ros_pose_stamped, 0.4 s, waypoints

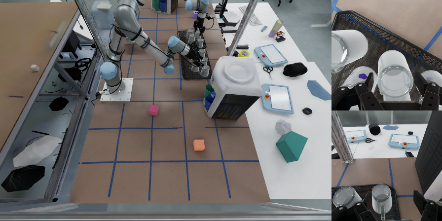R 715 -229 174, 81 -4 -59, -4 -100 1, 77. L 751 292 77, 0 0 -100, 55 -84 0, 76. Camera 432 -1123 1004, -2 48 -88, 100 0 -2
right_pose: {position: {x: 0.7154, y: -0.2289, z: 0.1744}, orientation: {x: 0.892, y: -0.014, z: 0.452, w: 0.014}}
right_gripper: {position: 0.0774}
left_pose: {position: {x: 0.7506, y: 0.2925, z: 0.0765}, orientation: {x: 0.958, y: 0.286, z: 0.001, w: 0.000}}
left_gripper: {position: 0.0757}

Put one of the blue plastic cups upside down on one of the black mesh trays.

right_pose: {position: {x: 0.6938, y: -0.4315, z: 0.1514}, orientation: {x: 0.891, y: -0.012, z: 0.453, w: 0.007}}
right_gripper: {position: 0.0786}
left_pose: {position: {x: 0.7506, y: 0.2924, z: 0.0766}, orientation: {x: 0.958, y: 0.286, z: 0.001, w: 0.000}}
left_gripper: {position: 0.0762}
